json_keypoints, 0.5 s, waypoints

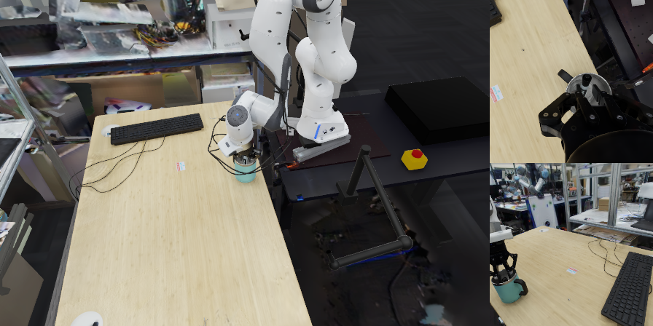R 315 101 99, -16 -36 -92, -91 41 0, 30. Camera 504 1049 1050, -13 -69 -71, -98 19 0
{"arm": {"points": [334.0, 143.7, 209.4, 338.3, 90.6, 99.0, 292.2, 111.3, 98.8]}}

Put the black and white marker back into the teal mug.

{"arm": {"points": [338.3, 153.4, 268.6, 342.5, 100.4, 158.1, 296.6, 121.0, 158.0]}}
